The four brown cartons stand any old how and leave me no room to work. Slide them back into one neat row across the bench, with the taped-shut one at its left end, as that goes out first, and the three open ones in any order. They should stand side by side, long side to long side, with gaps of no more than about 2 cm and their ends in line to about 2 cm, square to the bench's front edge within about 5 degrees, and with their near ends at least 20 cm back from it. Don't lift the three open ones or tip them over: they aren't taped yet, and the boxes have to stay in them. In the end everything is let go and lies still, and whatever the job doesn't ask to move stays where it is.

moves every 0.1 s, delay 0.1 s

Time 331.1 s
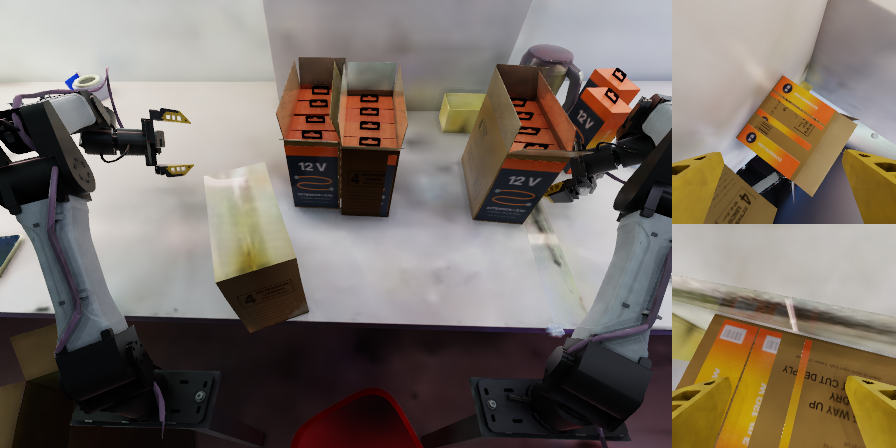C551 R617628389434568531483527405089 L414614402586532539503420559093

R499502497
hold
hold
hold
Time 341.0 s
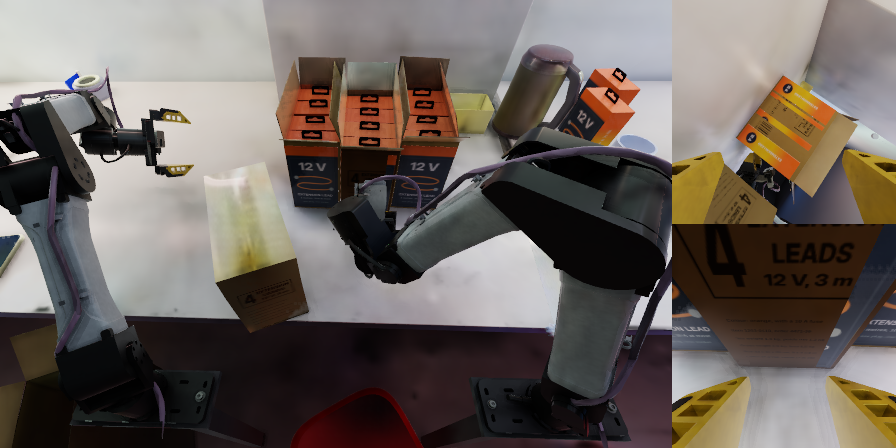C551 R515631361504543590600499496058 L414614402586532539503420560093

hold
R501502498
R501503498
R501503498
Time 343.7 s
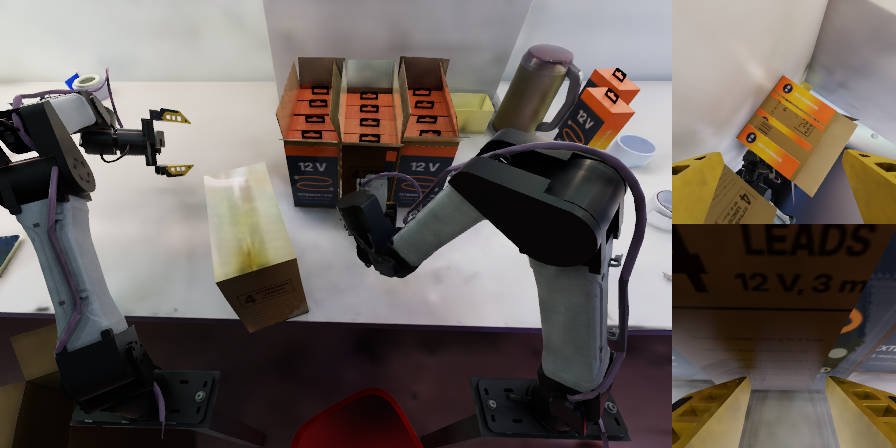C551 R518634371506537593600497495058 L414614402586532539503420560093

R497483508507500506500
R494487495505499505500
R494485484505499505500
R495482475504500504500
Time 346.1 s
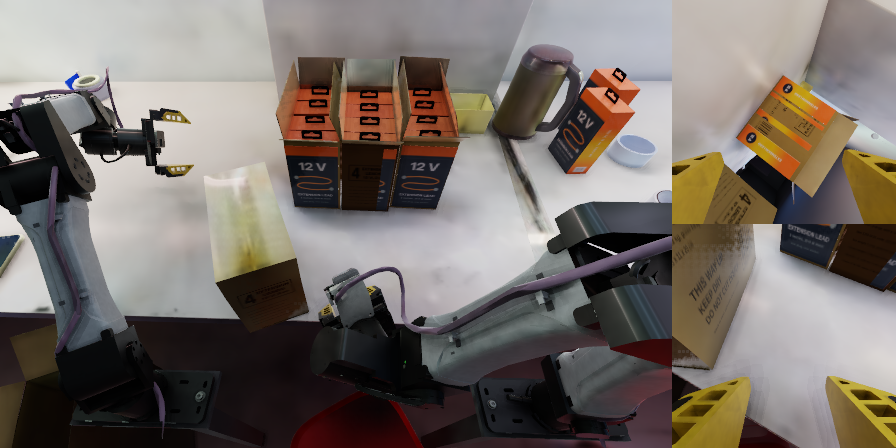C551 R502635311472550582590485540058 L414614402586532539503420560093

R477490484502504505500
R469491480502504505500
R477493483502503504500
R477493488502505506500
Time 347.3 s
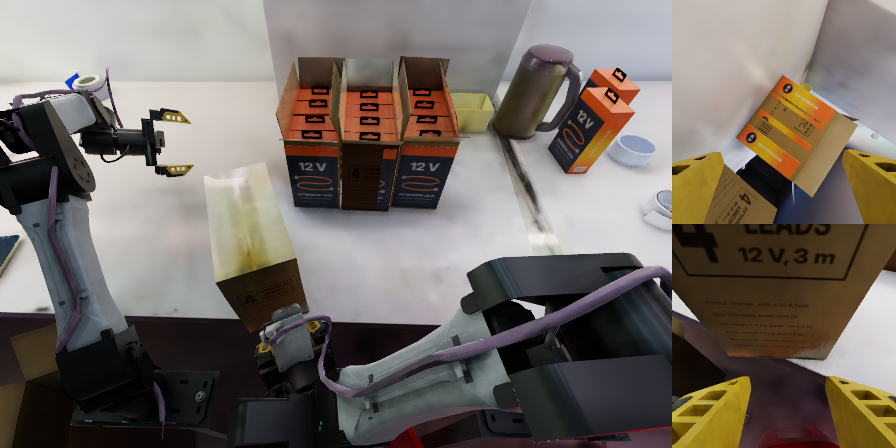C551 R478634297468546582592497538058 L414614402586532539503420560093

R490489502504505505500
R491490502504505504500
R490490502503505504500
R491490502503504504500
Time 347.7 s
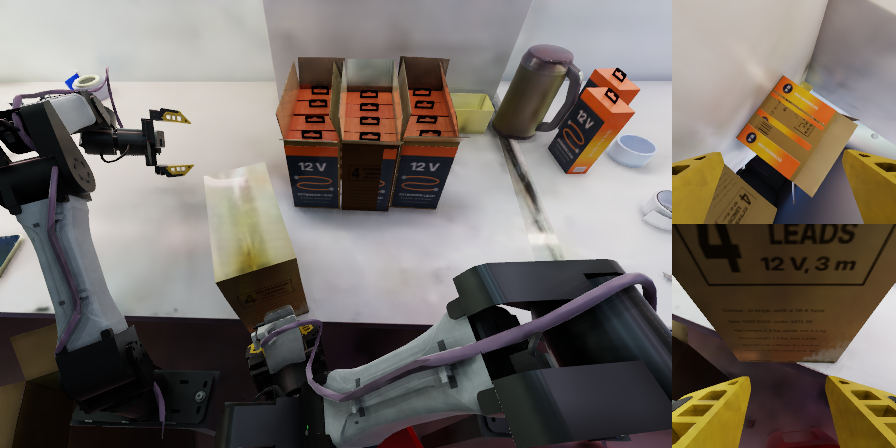C551 R475633296468545583593499536058 L414614402586532539503420560093

R495491503503504504500
R497492503504503503500
R498492503504503502500
R498492503503503502500
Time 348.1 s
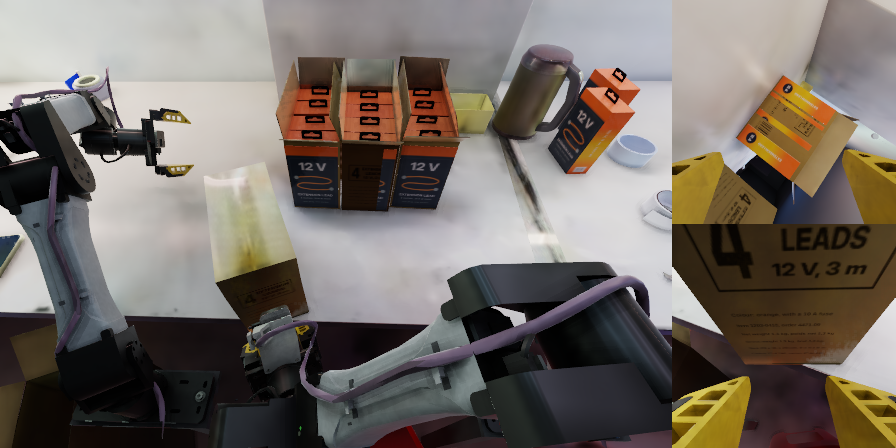C551 R474633296468545584593500535058 L414614402586532539503420560093

R498492503503503503500
R498492503503503503500
R498493503503503502500
R499495502502502501500
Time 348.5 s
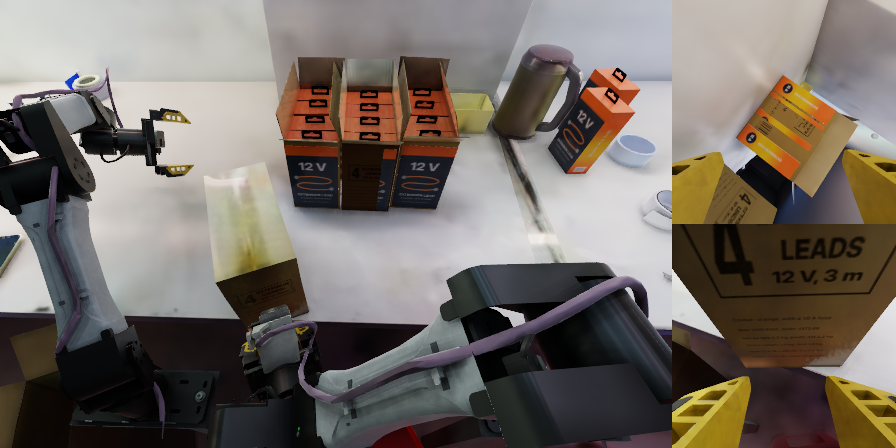C551 R473632297469543585594501534058 L414614402586532539503420560093

R500498501
hold
hold
hold
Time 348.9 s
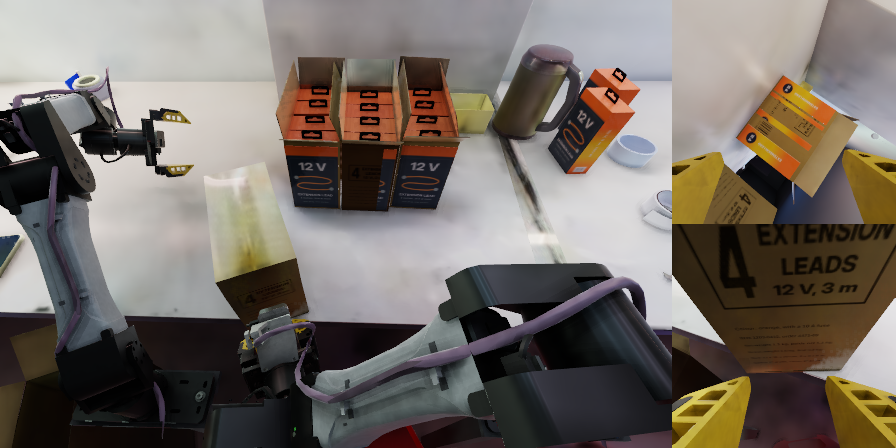C551 R473631297470541586594501533058 L414614402586532539503420560093

hold
R496500508
R493501517
R492499522500501501500
R492498525500502502500
R491495523500503503500
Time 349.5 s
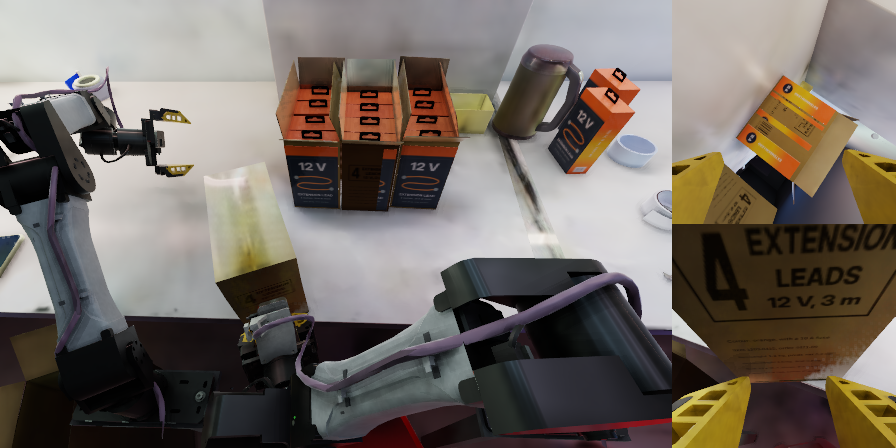C551 R473631301471540587595501531058 L414614402586532539503420560093

R490494521501504504500
R485494526500506505500
R481494535500509506500
R478494545500512507500
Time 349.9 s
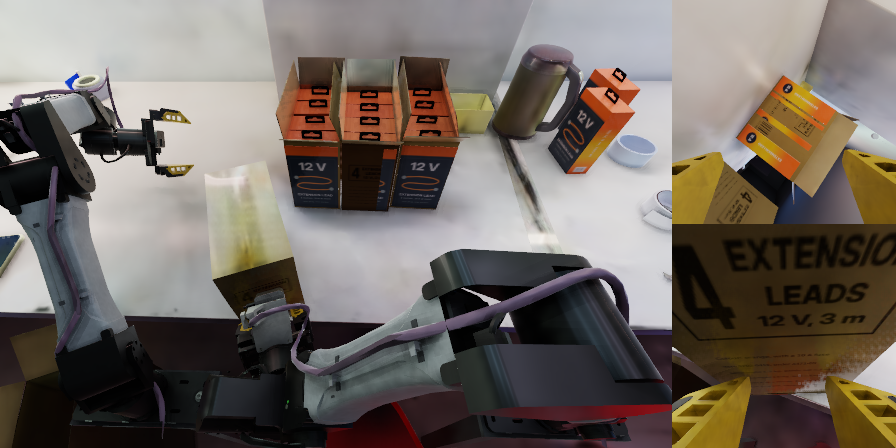C551 R470631305473540588596501529058 L414614402586532539503420560093

R479494551499514507500
R488495541499511506500
R491496542500512505500
R493497545500513504500
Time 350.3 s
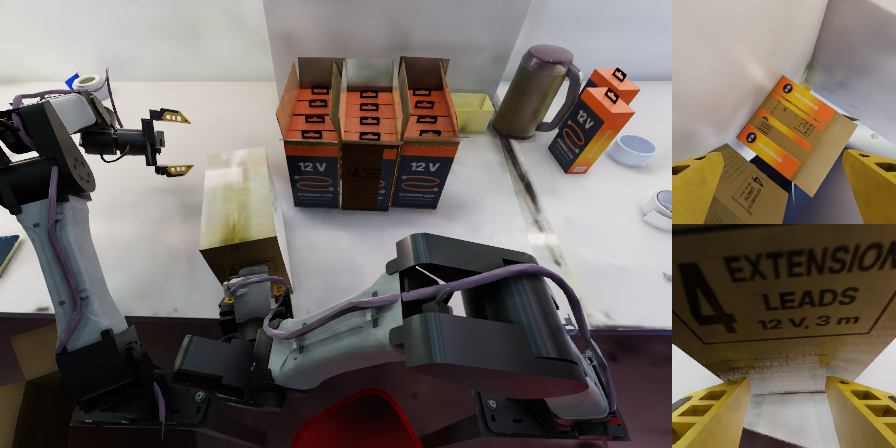C551 R463630315480539590598505519058 L414614402586532539503420560093

R493498541500512504500
R496498549500513504500
R499498553500514503500
R500499547501512502500
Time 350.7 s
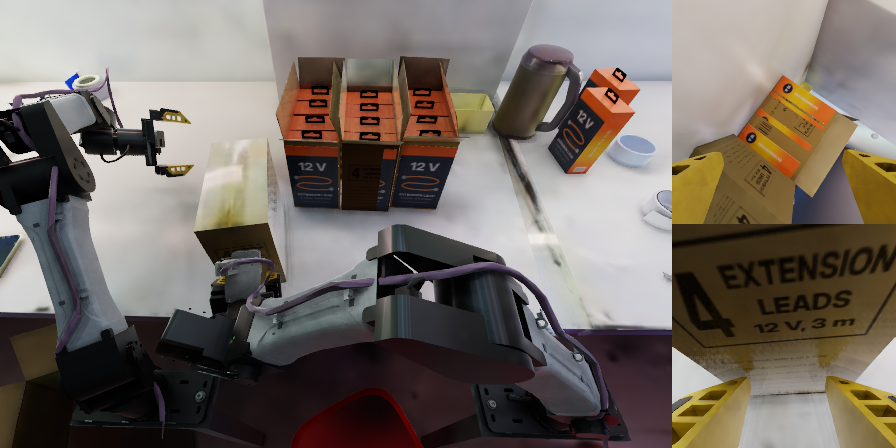C551 R458630323486539591599508511058 L414614402586532539503420560093

R502499552501513502500
R505500555501513501500
R505500548501511500500
R508500553501512500500
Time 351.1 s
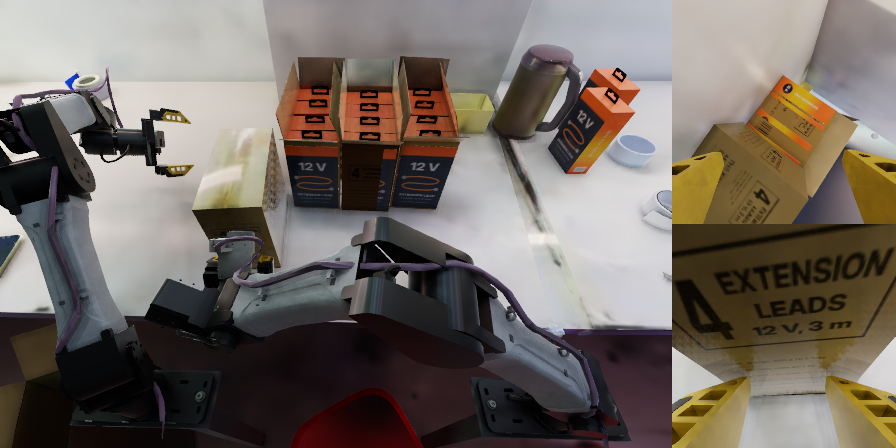C551 R454629333493539592599511503058 L414614402586532539503420560093

R510501557500512499500
R510501550500511499500
R513502555500510499500
R515502558500509498500
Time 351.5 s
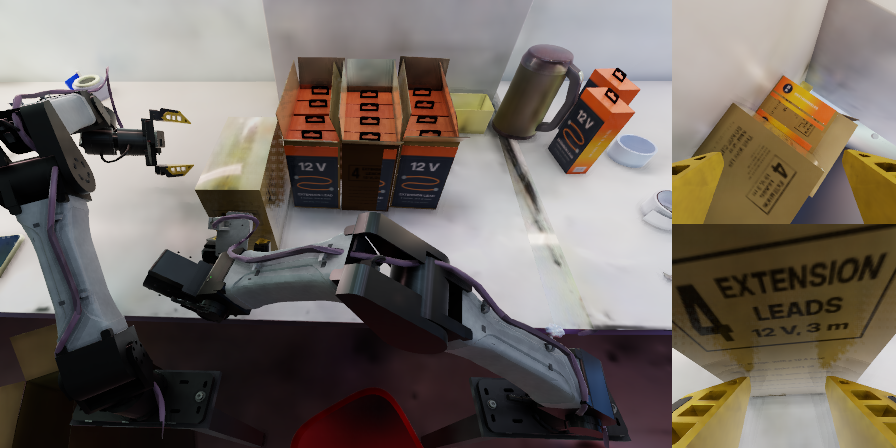C551 R452629344499539592599511496058 L414614402586532539503420560093

R514502551500508498500
R517503556500506497500
R519503559499504495500
R518503552499503496500
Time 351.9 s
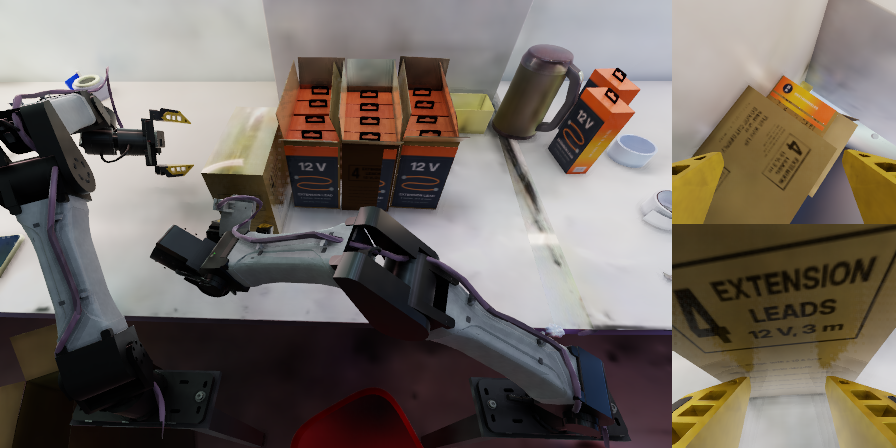C551 R452629354503539592599511492058 L414614402586532539503420560093

R518504557499502497500
R519504561499501497500
R518504559500500497500
R517504557500500498500
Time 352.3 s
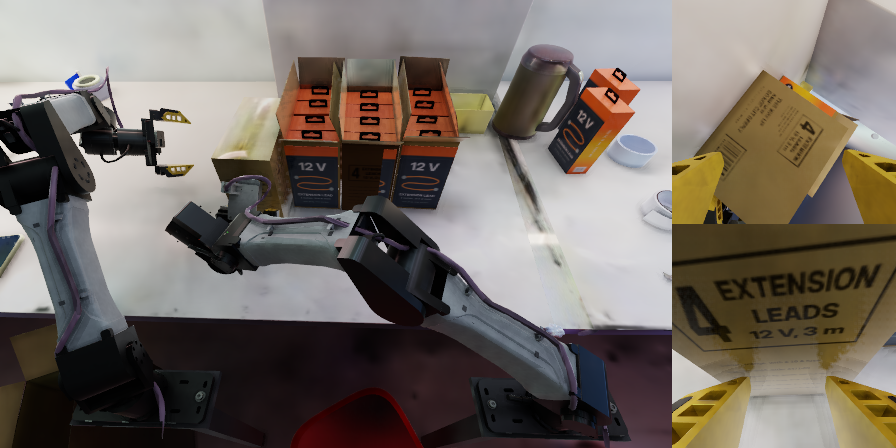C551 R455629364505539592599507492058 L414614402586532539503420560093

R515503553500499498500
R513502550
R511502540
R509502532
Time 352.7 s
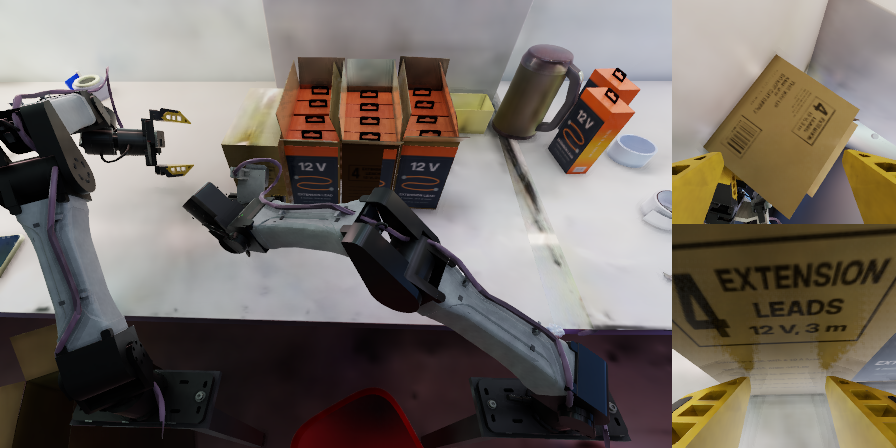C551 R457630374505539592600503493058 L414614402586532539503420560093

R503504511499498501500
R497506494498497501500
R495508485497496501500
R495502476497496501500
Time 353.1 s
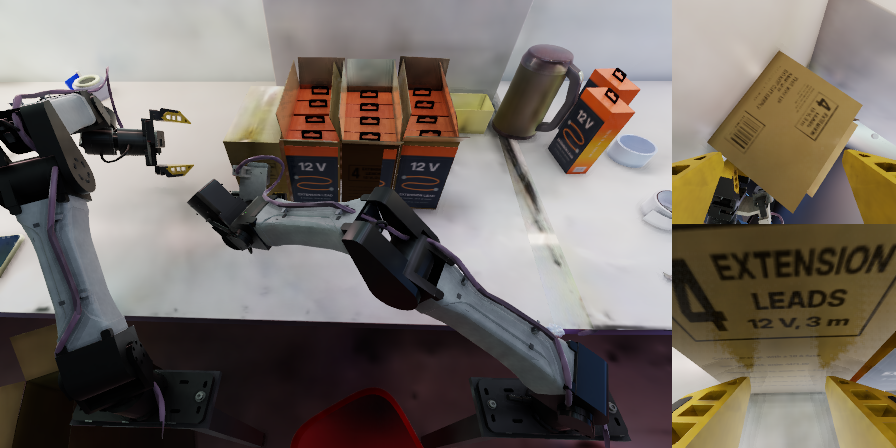C551 R458632375506540592600501493058 L414614402586532539503420560093

R493490471499497504500
R506466468498497499500
R523444472498499494500
R541430478496500490507
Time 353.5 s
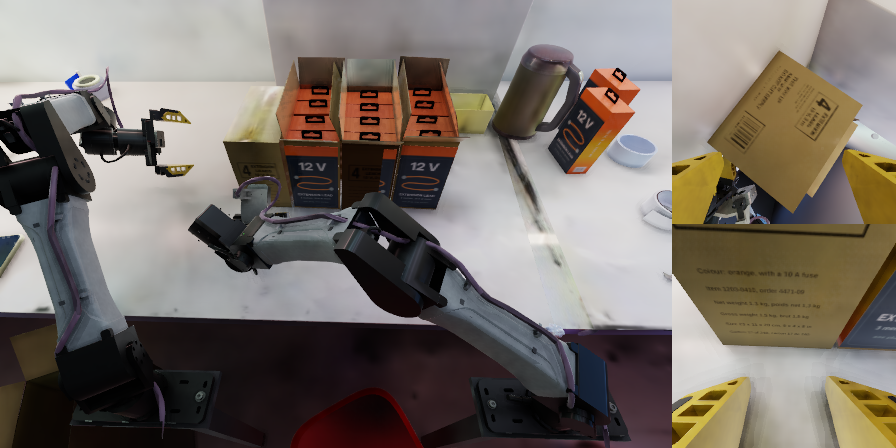C551 R460638365506544589600493497058 L414614402586532539503420560093

R551427481494500489507
R560438482490499488510
R565450481486498487507
R560464484484497489509
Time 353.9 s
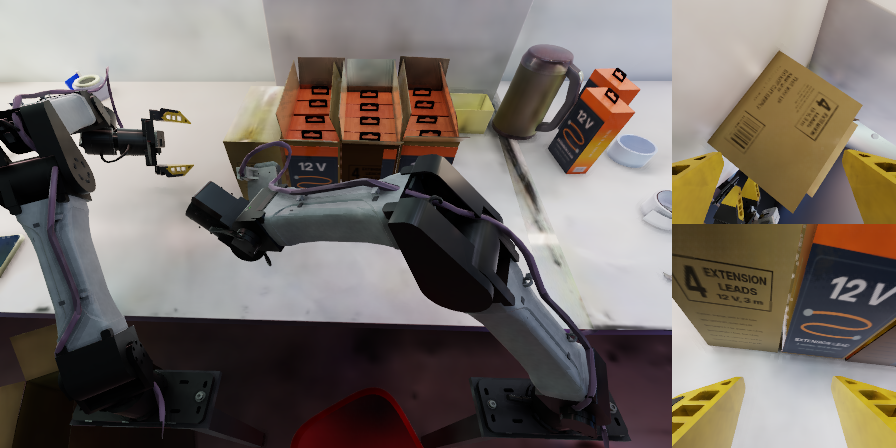C551 R473617358511548587598481498069 L414614402586532539503420560093

R553472486484497492506
R546477486484496494500
R532485488487496496500
R532484488487496498506
